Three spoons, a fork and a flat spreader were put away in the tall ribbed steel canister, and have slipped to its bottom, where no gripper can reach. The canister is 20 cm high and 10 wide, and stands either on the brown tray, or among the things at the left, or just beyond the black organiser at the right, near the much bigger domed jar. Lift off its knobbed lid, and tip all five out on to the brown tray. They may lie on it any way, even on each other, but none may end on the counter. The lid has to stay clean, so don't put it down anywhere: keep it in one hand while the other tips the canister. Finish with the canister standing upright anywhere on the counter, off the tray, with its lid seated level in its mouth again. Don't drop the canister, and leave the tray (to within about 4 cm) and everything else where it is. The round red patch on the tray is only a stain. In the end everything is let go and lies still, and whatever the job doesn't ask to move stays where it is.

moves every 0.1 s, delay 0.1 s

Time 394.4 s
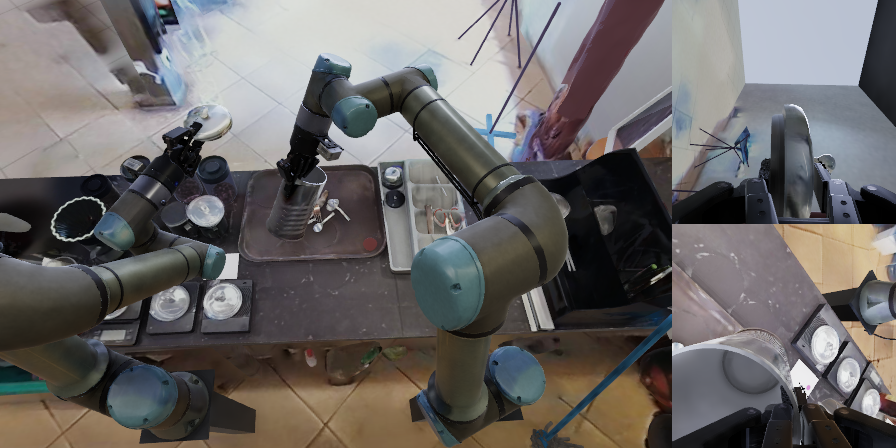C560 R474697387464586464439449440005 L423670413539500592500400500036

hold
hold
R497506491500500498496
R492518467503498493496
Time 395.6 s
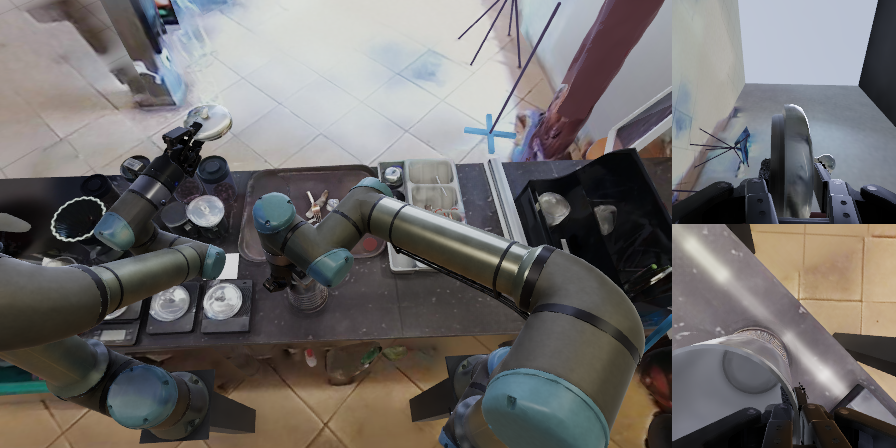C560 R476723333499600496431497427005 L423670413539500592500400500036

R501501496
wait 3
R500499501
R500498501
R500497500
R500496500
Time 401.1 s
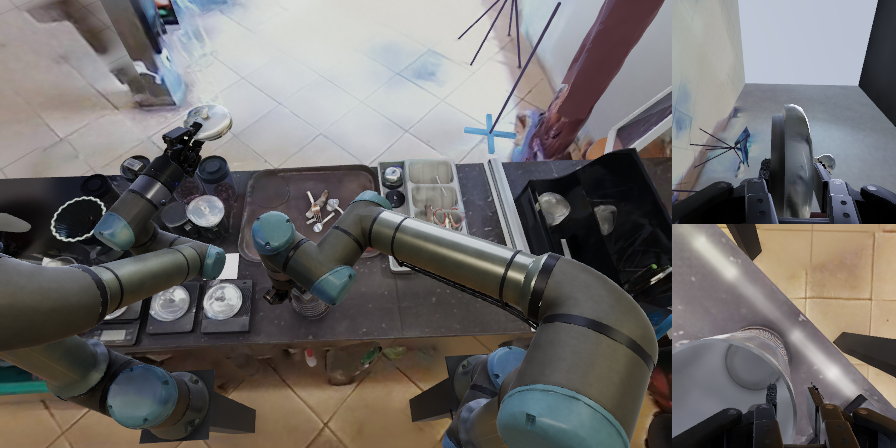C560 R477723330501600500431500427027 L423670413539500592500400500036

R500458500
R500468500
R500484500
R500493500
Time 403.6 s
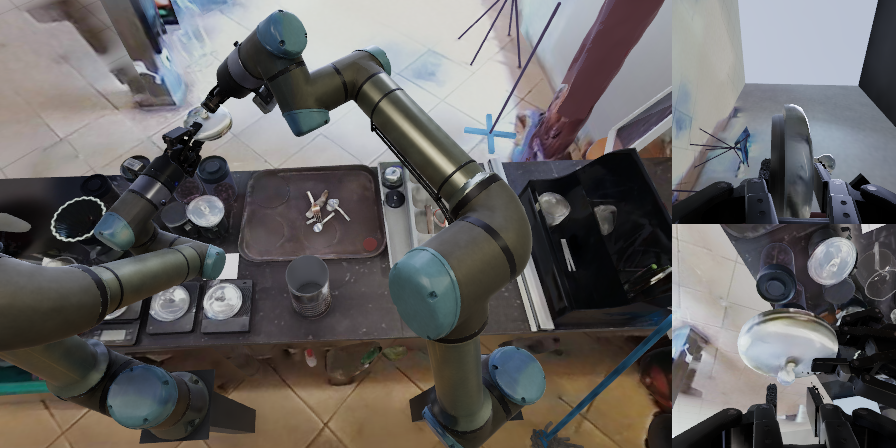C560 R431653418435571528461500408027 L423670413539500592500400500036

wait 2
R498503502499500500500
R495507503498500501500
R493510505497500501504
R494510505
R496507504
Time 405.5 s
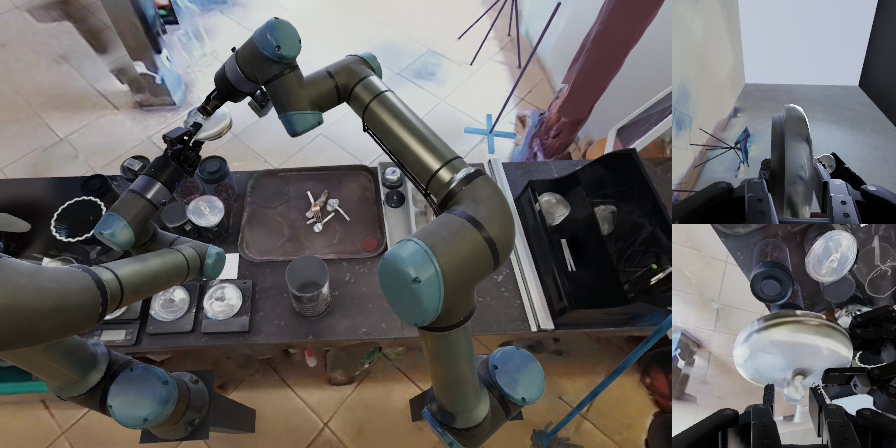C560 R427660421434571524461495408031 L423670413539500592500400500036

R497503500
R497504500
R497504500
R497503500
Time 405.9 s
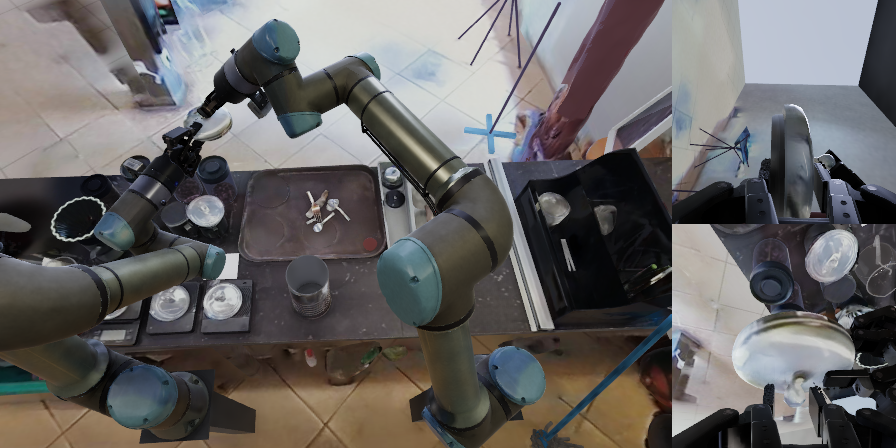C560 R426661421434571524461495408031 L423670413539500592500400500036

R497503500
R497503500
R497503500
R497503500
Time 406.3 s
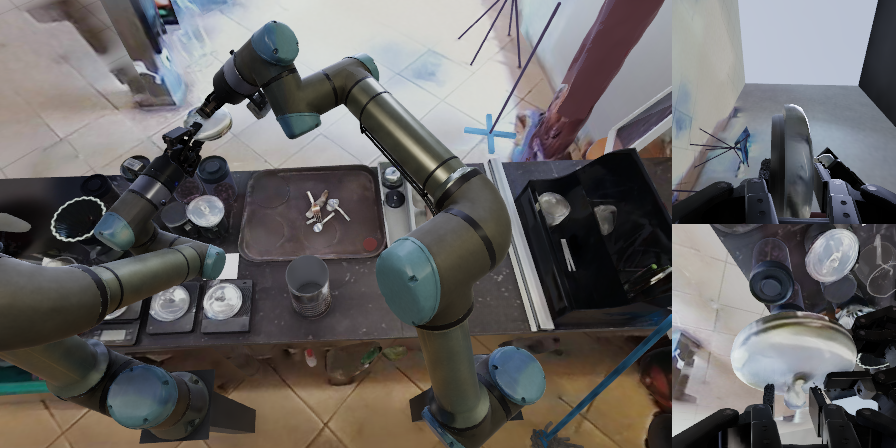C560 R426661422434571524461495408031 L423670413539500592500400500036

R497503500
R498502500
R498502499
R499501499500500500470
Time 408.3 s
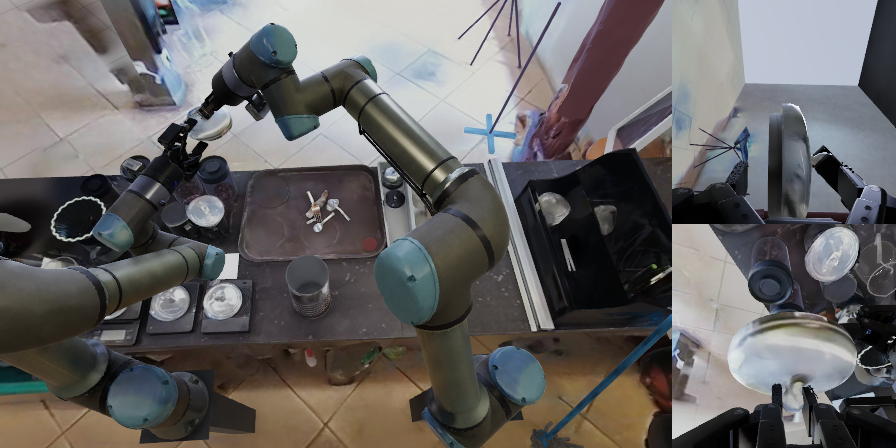C560 R425662421434571524461495408019 L422668412539500592500400500074

L483473464
L480469458
L481470459
L486477468
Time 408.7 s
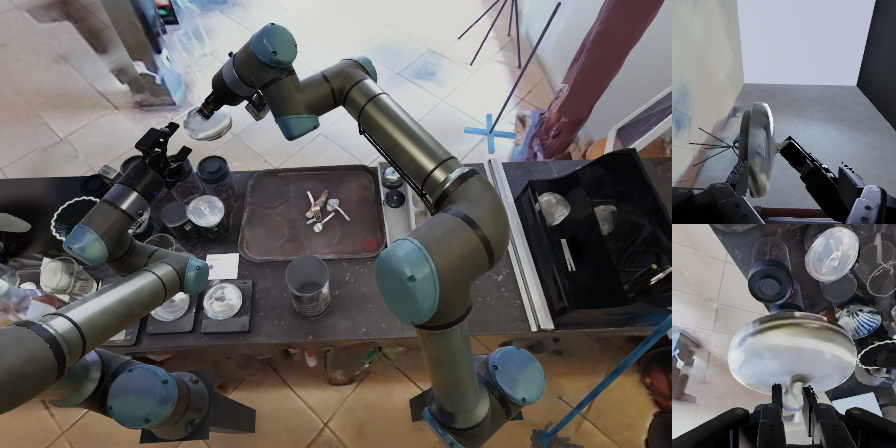C560 R425662421434571524461495408019 L417659399539500592500400500074

L489482477
L495492489
L497496495
hold
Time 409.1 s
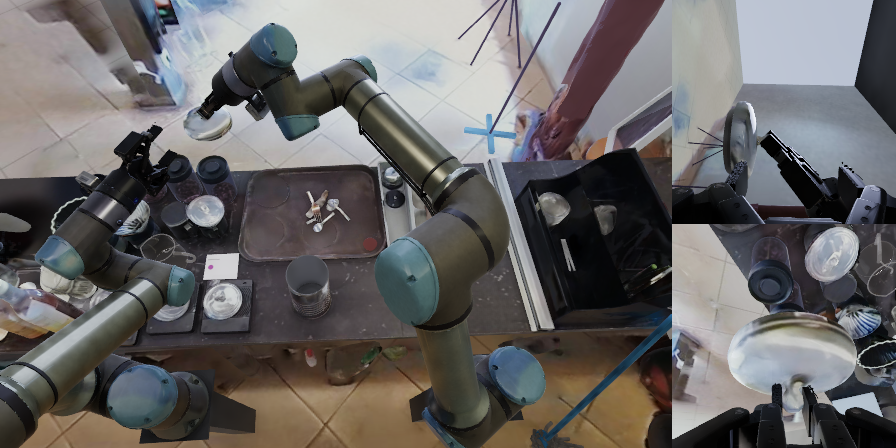C560 R425662421434571524461495408019 L413653392539500592500400500074

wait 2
R501500498
R503501493500501500490
R506502483500502499490
R510502473500504499490
R513503463500504499490
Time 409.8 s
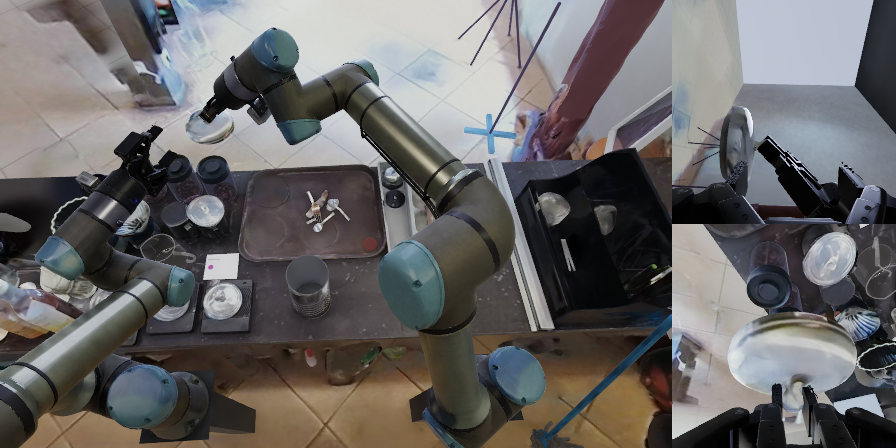C560 R427663418435571525459495409019 L413653392539500592500400500074

R518506456500505499490
R523508449501506499490
R529511443501507498490
R534515438501507499490
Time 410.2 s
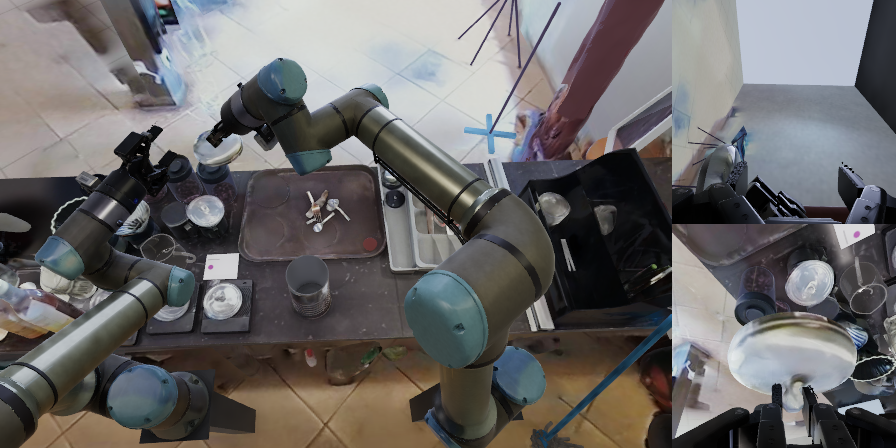C560 R434666403438572530453496412019 L413653392539500592500400500074

R538519435501507499490
R542523433501508500490
R546526432502508499490
R549529433502508499490
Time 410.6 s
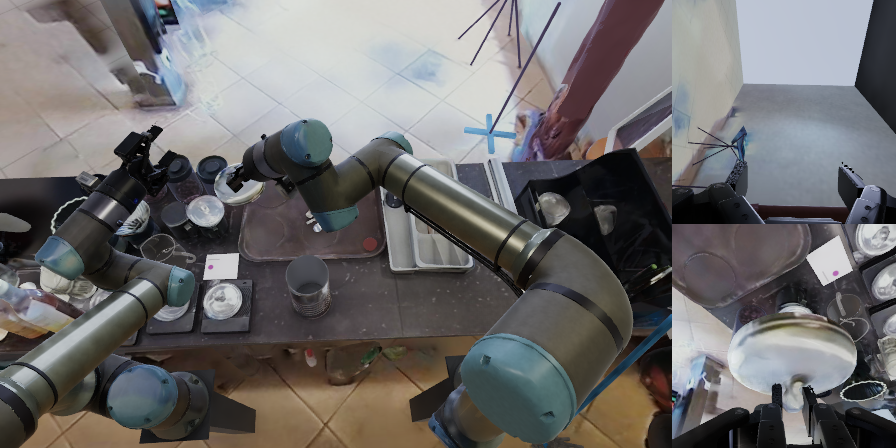C560 R449674380442573537445498417019 L413653392539500592500400500074

R550531436502507500490
R550533439501507501490
R549532444501507501490
R545530450501506500490
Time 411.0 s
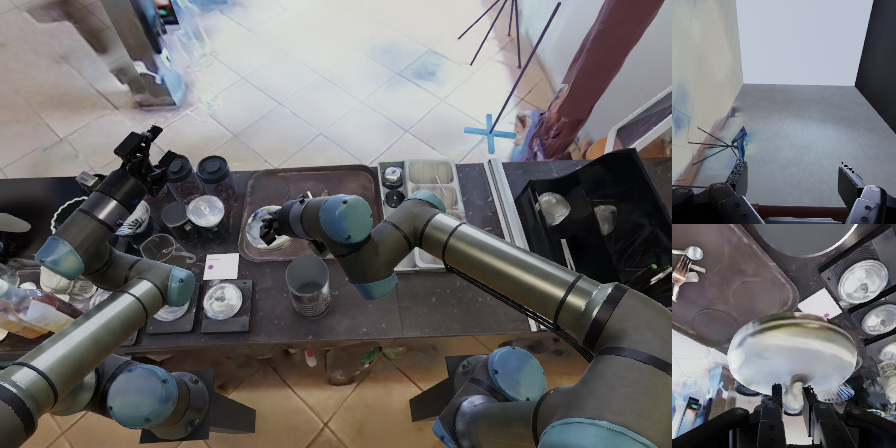C560 R467686357446572543437499422019 L413653392539500592500400500074

R541528458502505500490
R534524466502504501490
R526518475501503501490
R515511484
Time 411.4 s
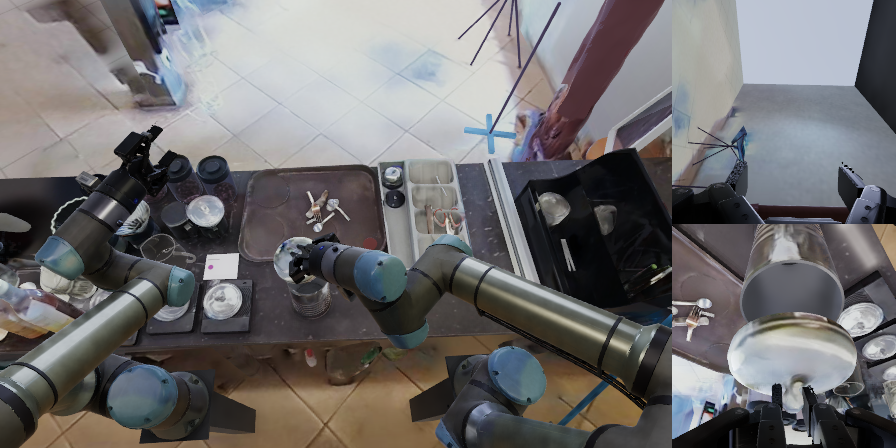C560 R482696343448571548432500427019 L413653392539500592500400500074

R507505493
R502501497
hold
hold
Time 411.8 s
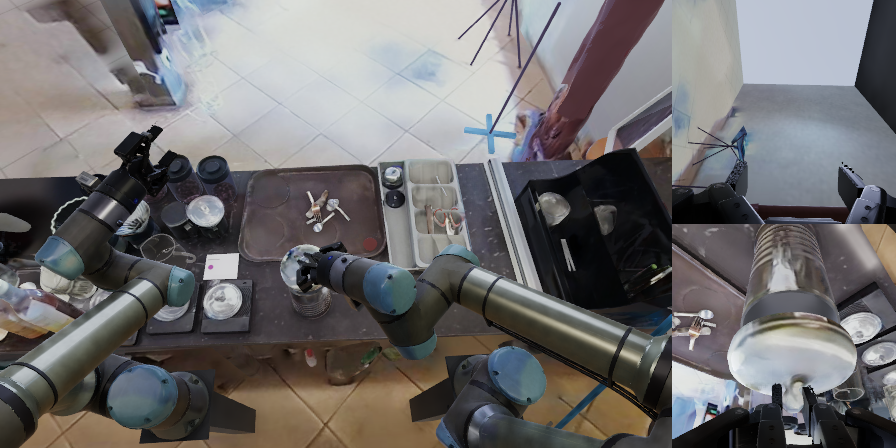C560 R485698340449571548432500427019 L413653392539500592500400500074

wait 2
R500503499
R500506499
R500508500
R501508500
R501506500
R501505500
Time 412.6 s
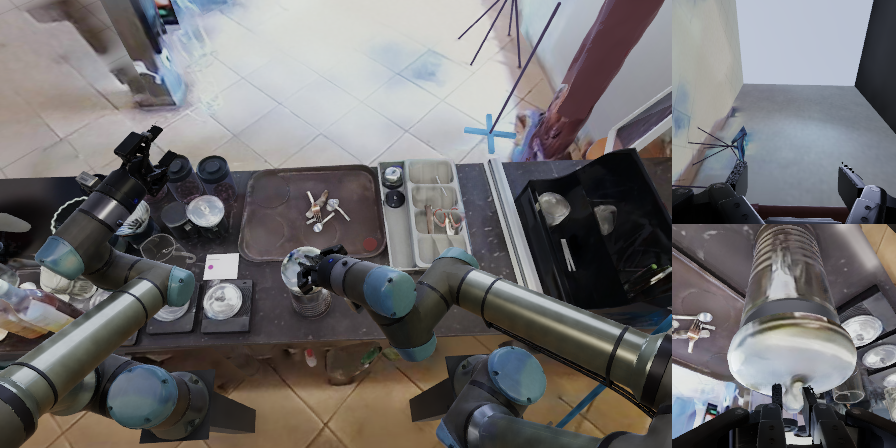C560 R485700340448571548432500427019 L413653392539500592500400500074

R500505500
R500506501
R500506501
R500505500
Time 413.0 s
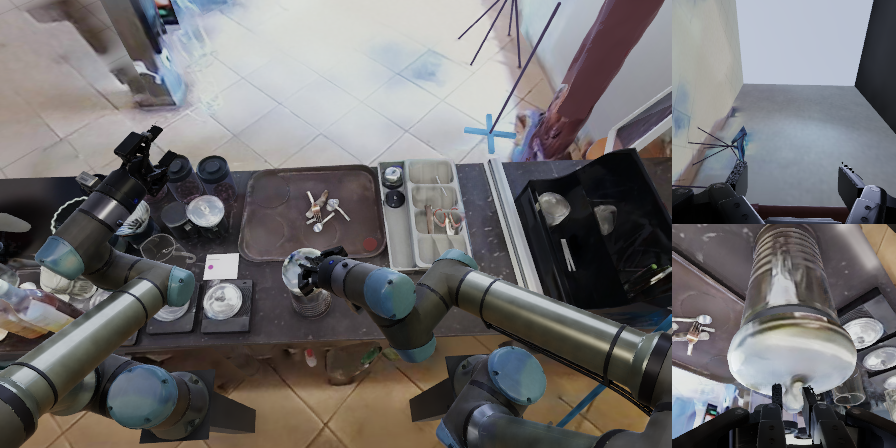C560 R485702340448571548432500427019 L413653392539500592500400500074

R500504500
R500504500
R500504500
R500504500
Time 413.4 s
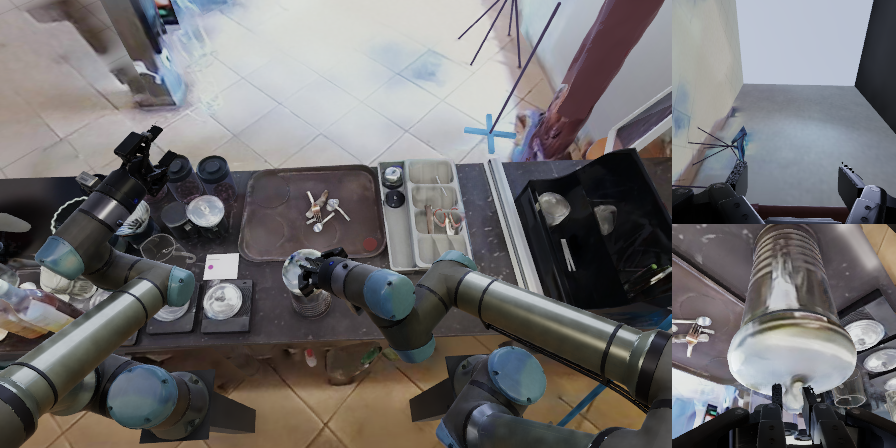C560 R485703340448571548432500427019 L413653392539500592500400500074

R500503500
R499503501
R499503500
R500503500
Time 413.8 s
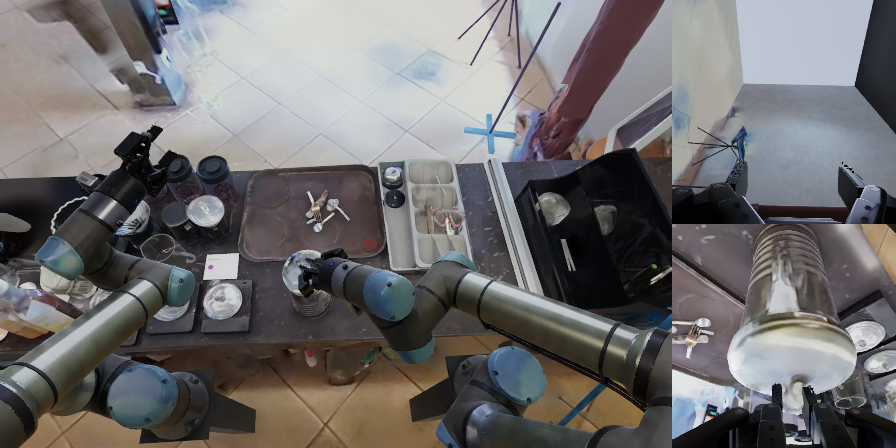C560 R485704340449571548432500427019 L413653392539500592500400500074

R500503500
R500503500
R500503501
R500503500
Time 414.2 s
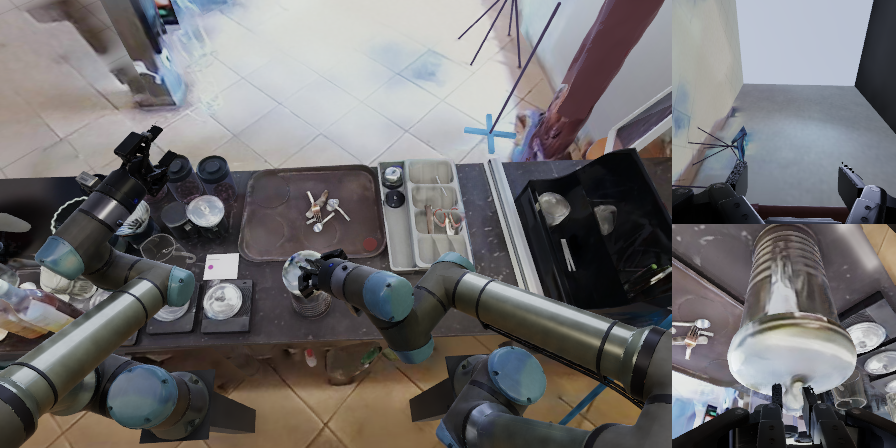C560 R485705340448571548432500427019 L413653392539500592500400500074

R500503500
R500504500
R500504500
R500503500
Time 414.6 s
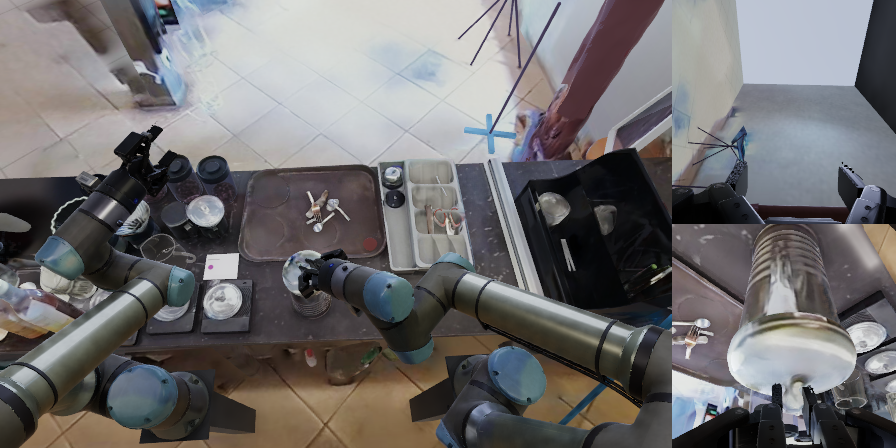C560 R485705340448570549432500427019 L413653392539500592500400500074

R501503499
R501503499
R500500500
hold
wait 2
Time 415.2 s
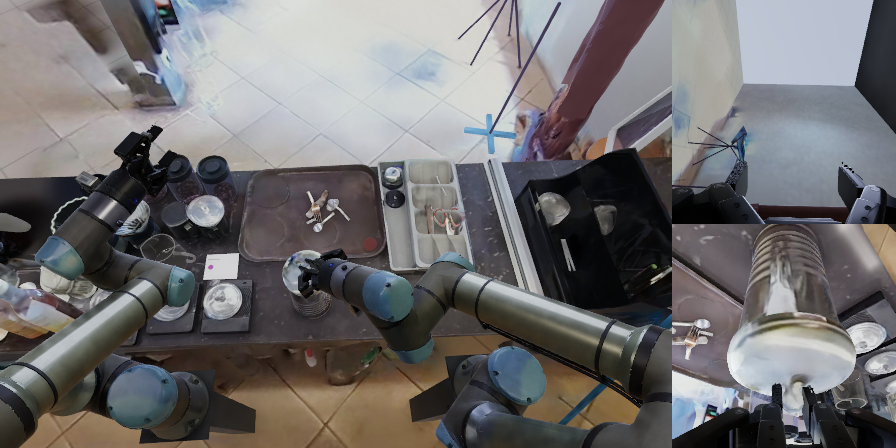C560 R485705340448571548432500427019 L413653392539500592500400500074

hold
R500500500501500501521
R500500500501500501521
R500500500500500500521
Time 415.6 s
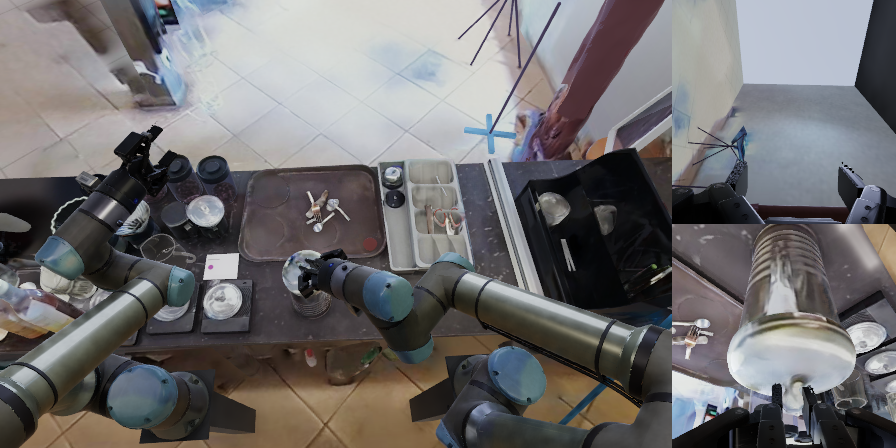C560 R485705340448570549432500427023 L413653392539500592500400500074

R500500500499500499513
R502491498
R505481495
R513467487501500501506
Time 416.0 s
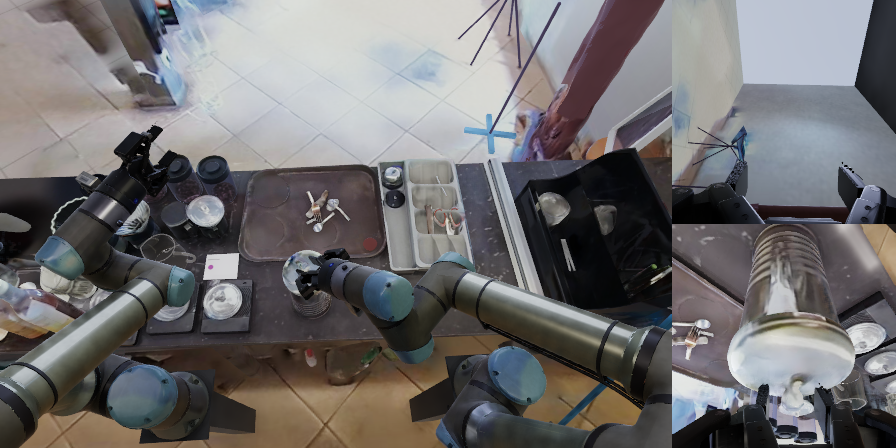C560 R485704339449571548432500427040 L413653392539500592500400500074

R519459482501500501506
R525452476500500500513
R525451475500500500508
R525452475500500500514
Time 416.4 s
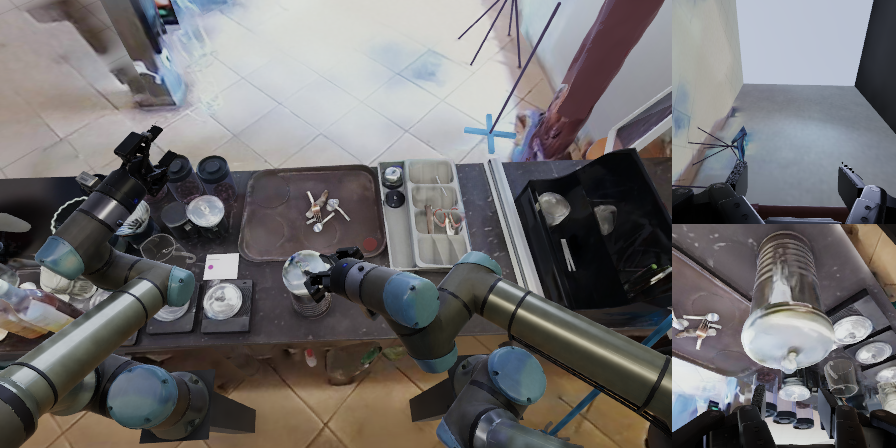C560 R492689333448571548432500427049 L413653392539500592500400500074

R524455477500500500507
R519465482500500500508
R514475487
R507488494
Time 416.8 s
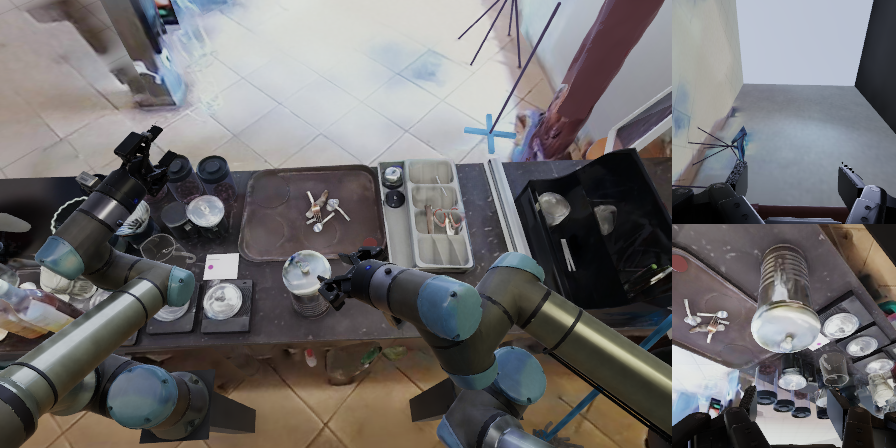C560 R500674325448571548432500427060 L413653392539500592500400500074

R503494498
hold
hold
hold
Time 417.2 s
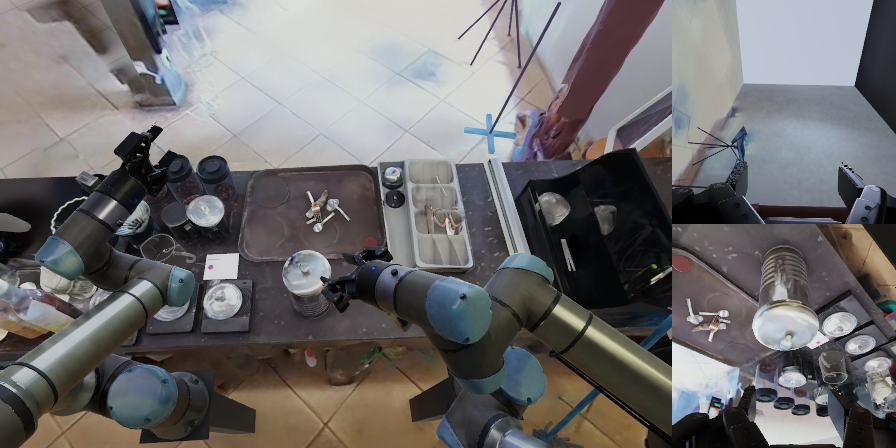C560 R502672324448570549432500427061 L413653392539500592500400500074

hold
hold
hold
hold
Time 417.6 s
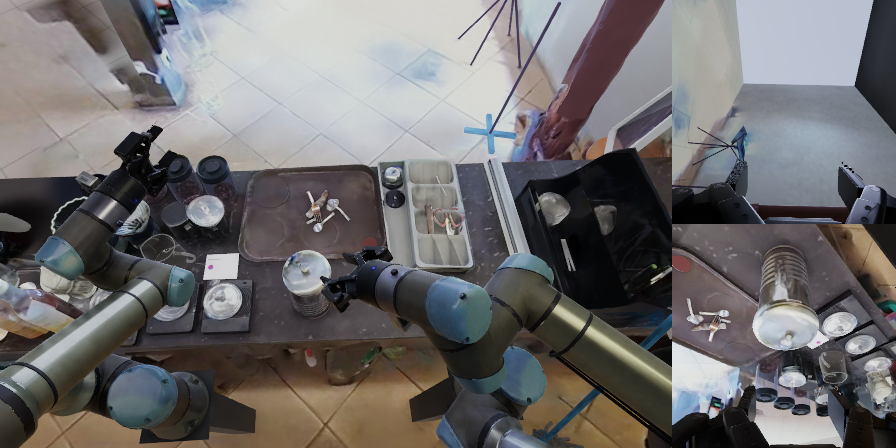C560 R502672324448570549432500427061 L413653392539500592500400500074

hold
hold
hold
hold
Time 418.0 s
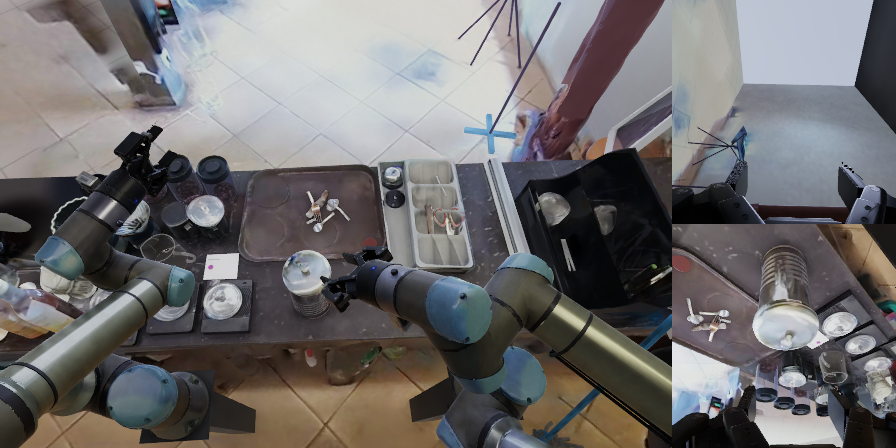C560 R502672324448570549432500427061 L413653392539500592500400500074

hold
hold
hold
hold
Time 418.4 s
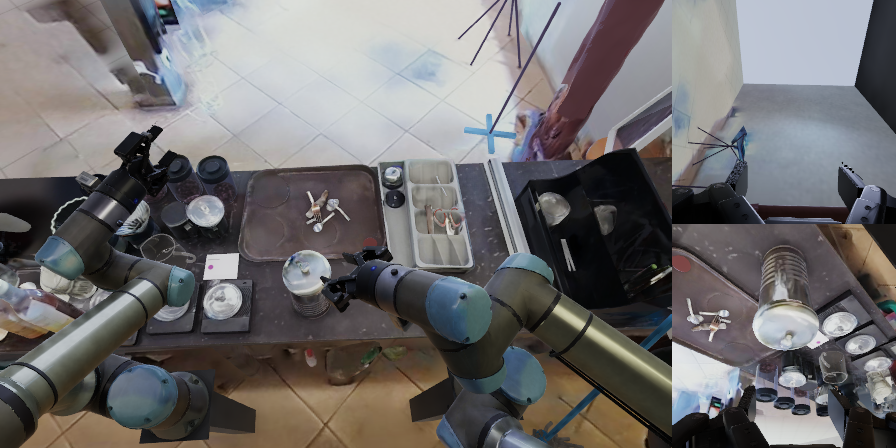C560 R502672324448570549432500427061 L413653392539500592500400500074

done
